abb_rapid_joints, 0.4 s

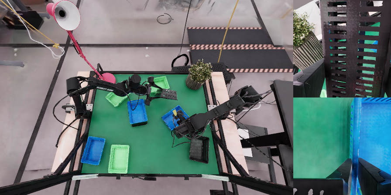R joints 26 91 55 -52 15 -10, -70 -201 66, 22 14 -96, 78 56 26, 5. L joints 18 110 59 34 20 31, 107 -62 171, -4 -96 -26, -91 15 -40, 52. Camera -252 8 922, 40 2 -92, 1 -100 -1
T_ROB_R: MoveAbsJ [25.9,91.0,55.0,-52.3,15.3,-9.9], vmax, fine, tool0;
T_ROB_R: g_MoveTo 5.5;
T_ROB_L: MoveAbsJ [18.4,109.9,58.5,34.2,19.9,30.9], vmax, fine, tool0;
T_ROB_L: g_MoveTo 52.0;

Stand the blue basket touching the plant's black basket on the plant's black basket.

T_ROB_R: MoveAbsJ [42.9,83.6,62.8,-65.6,14.9,-15.3], vmax, fine, tool0;
T_ROB_R: g_MoveTo 0.0;
T_ROB_L: MoveAbsJ [17.2,108.3,62.3,26.0,19.5,40.6], vmax, fine, tool0;
T_ROB_L: g_MoveTo 40.9;
